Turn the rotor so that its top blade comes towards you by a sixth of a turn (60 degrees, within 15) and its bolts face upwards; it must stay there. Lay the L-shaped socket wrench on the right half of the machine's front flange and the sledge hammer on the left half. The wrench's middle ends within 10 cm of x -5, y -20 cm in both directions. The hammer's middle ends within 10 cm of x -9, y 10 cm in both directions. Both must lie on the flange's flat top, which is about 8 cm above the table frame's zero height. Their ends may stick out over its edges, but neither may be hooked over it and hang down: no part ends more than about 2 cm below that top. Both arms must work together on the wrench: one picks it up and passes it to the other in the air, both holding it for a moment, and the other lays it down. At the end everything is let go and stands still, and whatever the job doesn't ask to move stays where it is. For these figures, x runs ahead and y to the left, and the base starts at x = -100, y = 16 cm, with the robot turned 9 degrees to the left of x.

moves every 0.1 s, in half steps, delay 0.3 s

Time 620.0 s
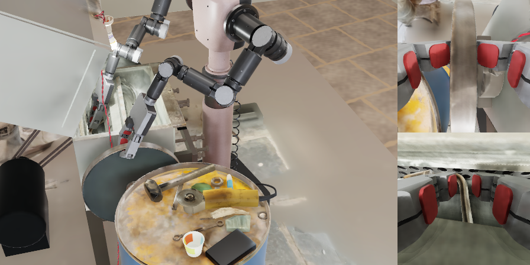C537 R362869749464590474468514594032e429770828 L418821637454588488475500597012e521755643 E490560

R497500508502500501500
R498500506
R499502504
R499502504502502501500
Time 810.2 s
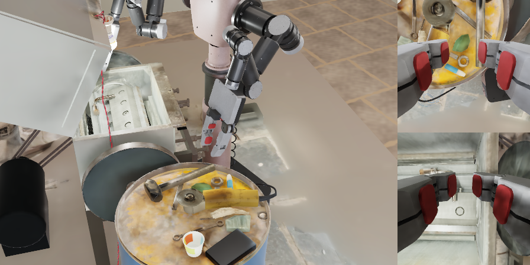C537 R374808786467594488477505597033e428766810 L508792610475596487454499589057e545747645 E490560

L504498497
L504498497
L504498497
hold
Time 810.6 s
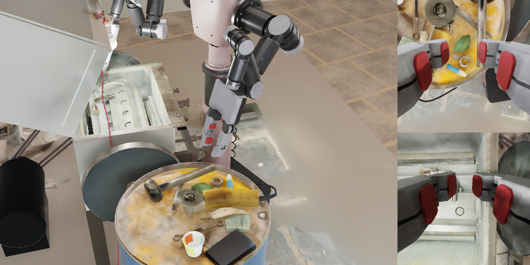C537 R374808786467594488477505597033e428766810 L508791609474596487454500589057e546747644 E490560

hold
hold
hold
B500501493
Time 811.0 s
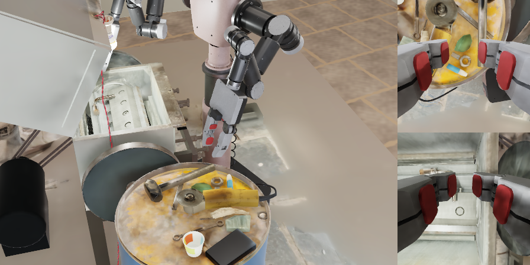C537 R374808786467594488477505597033e429766810 L509791608474596487454500589057e546747644 E490560

B499503488
B499504482
B498505480
B498506479
B498506479
B498506479
B498506479
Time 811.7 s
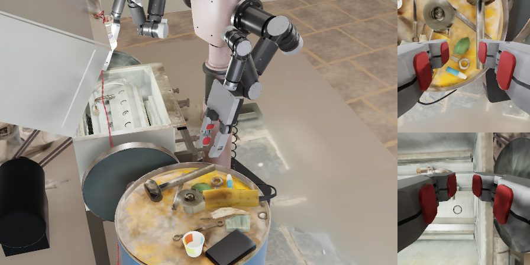C537 R375808789467594488479505598033e430766811 L506791608474596487456500590057e544747643 E490560

B498506479
B498506479
B498506479
B498506479
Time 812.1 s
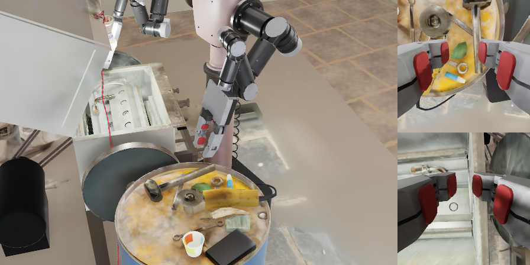C537 R377808794467594490483505598033e433766814 L501791608474596488459500591057e540747641 E490560

B498506479
B498506479
B498506479
B498506479
